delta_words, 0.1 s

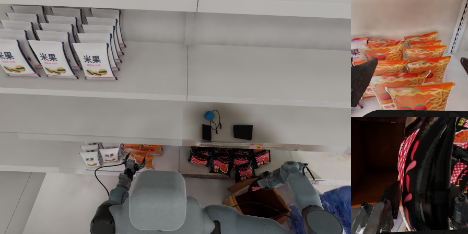R 524 1163 311, -7 99 12, -42 -14 90, 45. L -216 1217 504, 21 27 94, 98 -1 -22, 101. Camera 1602, 2 84 55, 100 -2 0

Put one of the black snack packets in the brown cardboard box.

R right 5 down 28 near 24 tipnear 1 cw 1 tipleft 1 close 2
